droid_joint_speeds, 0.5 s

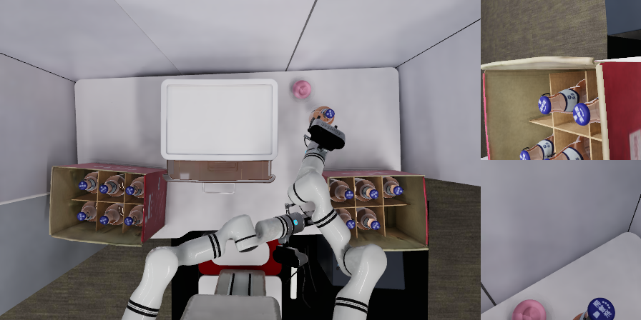R joints 57 95 -116 -57 23 74 72, 557 -288 236, 52 -32 -79, -52 -86 1, 53. L joints -93 -115 151 54 -100 -21 114, 289 -290 260, 5 -77 -64, -3 64 -77, 18. Camera 483 -62 1400, -2 3 -100, -2 -100 -3

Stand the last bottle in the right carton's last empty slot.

[0.08, 0.05, 0.01, 0.37, 0.03, -0.26, -0.11, 0.14, 0.00, 0.00, 0.00, 0.00, 0.00, 0.00, 0.00, 1.00]
